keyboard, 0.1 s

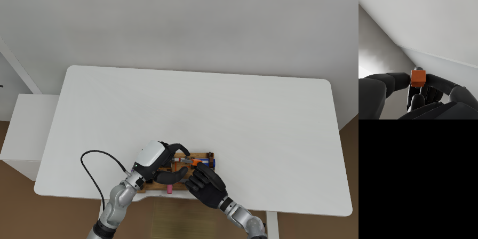R 55 968 334, -45 -71 55, -41 71 58, 19, tips -11 94 189, -11 129 192, -17 98 120, -37 101 116, -58 103 121. L 20 949 335, 88 45 16, 12 -53 84, 34, tips -6 79 199, -5 128 203, 5 92 124, 26 97 121, 46 101 126. Camera 1193, 0 89 45, 100 0 0

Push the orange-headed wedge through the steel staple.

R> x19 L> d1 x2
